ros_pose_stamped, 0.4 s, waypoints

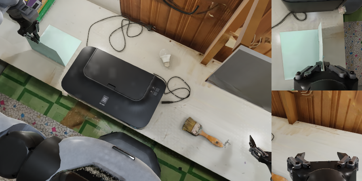R 410 -454 137, 75 30 -60, 37 -93 0, 90. L 339 593 146, -14 -1 -99, -99 6 14, 8. Camera 133 -21 1018, 23 12 -96, 47 -88 0
right_pose: {position: {x: 0.4103, y: -0.4541, z: 0.1372}, orientation: {x: -0.878, y: -0.167, z: -0.441, w: 0.085}}
right_gripper: {position: 0.0898}
left_pose: {position: {x: 0.3386, y: 0.5934, z: 0.1463}, orientation: {x: 0.684, y: -0.726, z: -0.044, w: 0.052}}
left_gripper: {position: 0.0085}

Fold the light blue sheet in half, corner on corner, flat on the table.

left_pose: {position: {x: 0.3837, y: 0.5993, z: 0.1295}, orientation: {x: 0.685, y: -0.719, z: -0.085, w: 0.083}}
left_gripper: {position: 0.0000}
